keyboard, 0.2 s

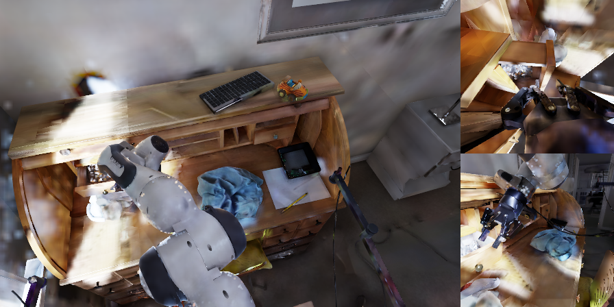R -458 909 533, -70 72 1, 26 25 -93, 45. Camera 1334, 0 80 60, 100 -1 0

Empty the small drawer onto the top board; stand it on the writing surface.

> a7 f6 x1
